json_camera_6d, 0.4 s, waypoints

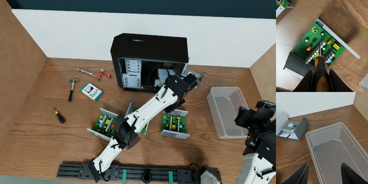R 473 79 625, 28 -50 82, 94 32 -13, 38. L 163 78 727, 9 40 91, 85 -51 14, 19. Camera 870, 0 -50 -87
{"right": {"position": [0.473, 0.079, 0.625], "rotation": [0.198, -0.808, -0.554, 0.940, 0.316, -0.125], "gripper": 0.038}, "left": {"position": [0.163, 0.078, 0.727], "rotation": [-0.519, -0.765, 0.382, 0.850, -0.508, 0.136], "gripper": 0.019}}

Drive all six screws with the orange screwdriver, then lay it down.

{"right": {"position": [0.473, 0.079, 0.625], "rotation": [0.198, -0.809, -0.554, 0.941, 0.316, -0.125], "gripper": 0.039}, "left": {"position": [0.156, 0.088, 0.762], "rotation": [-0.623, -0.677, 0.393, 0.778, -0.590, 0.217], "gripper": 0.000}}
